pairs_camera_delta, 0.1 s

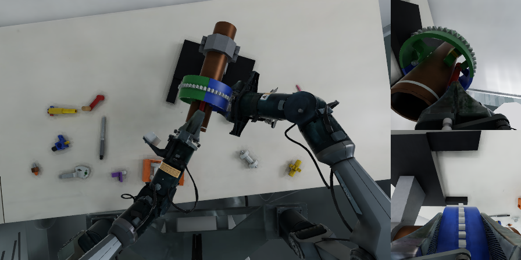R 85 -76 551, -55 -16 82, -31 95 -1, 56. L 8 -34 487, 45 -88 18, 0 -20 -98, 0. Camera 696, -1 -2 -100

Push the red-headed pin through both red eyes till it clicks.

R: position x=-5 y=-1 z=-1 rotation rx=+0.1 ry=-0.6 rz=+0.1 grip=-42 | L: position x=+0 y=+2 z=+2 rotation rx=-0.2 ry=+0.1 rz=-0.1
